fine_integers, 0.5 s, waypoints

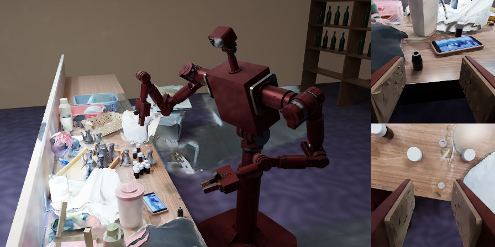R 408 -546 173, 15 -1 -99, -10 -100 -1, 29. L 459 197 113, 88 -37 -31, -38 -92 1, 43. Base. Camera 1207 1201 865, -51 -79 -34, -84 54 0
40836,-54635,17323,-31269,1507,-2361,2865,45940,19711,11269,23236,-4525,16798,4268,0,0,0

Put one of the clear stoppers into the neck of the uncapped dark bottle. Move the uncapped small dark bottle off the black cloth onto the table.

40839,-54651,17332,-31271,1519,-2368,2760,45941,19711,11273,23230,-4518,16804,4246,2118,630,86
